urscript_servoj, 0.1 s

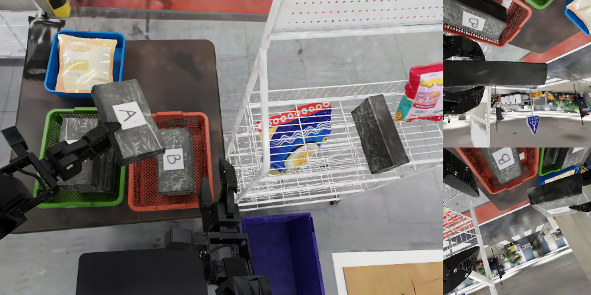R joints 50 -32 1 -139 43 22 -5, 361 -266 181, 96 7 -27, 27 -38 88, 92. L joints -8 35 -40 -114 117 5 19, 457 -31 177, 62 -71 -32, 13 -30 94, 47. Camera 171 -218 867, 32 -10 -94, -5 -99 9
servoj([0.8752, -0.5619, 0.0207, -2.4341, 0.7427, 0.3861, -0.0906]) # right
rq_move(20) # right
servoj([-0.1364, 0.6133, -0.6928, -1.9942, 2.0347, 0.0834, 0.3394]) # left
rq_move(133) # left

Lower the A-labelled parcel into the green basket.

servoj([0.9335, -0.5672, -0.0768, -2.4424, 0.6561, 0.3511, -0.0876]) # right
rq_move(21) # right
servoj([-0.1466, 0.6454, -0.6799, -1.9883, 2.0620, 0.1156, 0.3390]) # left
rq_move(245) # left
